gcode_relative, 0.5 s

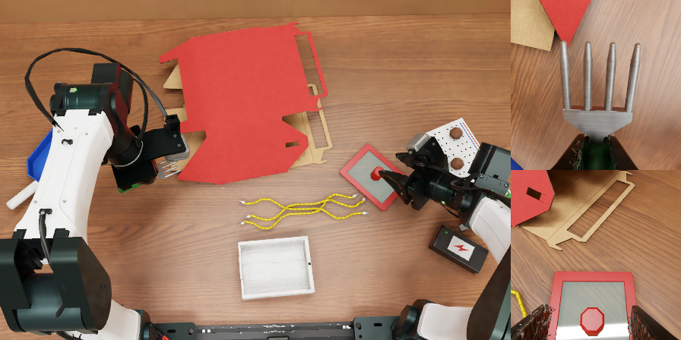R 318 -248 93, 60 59 -55, 69 -73 -3, 46. L 292 229 151, -8 -12 -99, -92 -36 12, 16. Camera 29 36 910, 33 -1 -94, -3 -100 0

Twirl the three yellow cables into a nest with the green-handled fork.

T1 G91 G1 X-32.4 Y65.0 Z53.4 A-1.0 B0.1 C9.6 S46.3
T2 G91 G1 X-11.7 Y-60.8 Z9.5 A-1.0 B9.6 C34.4 S0.0
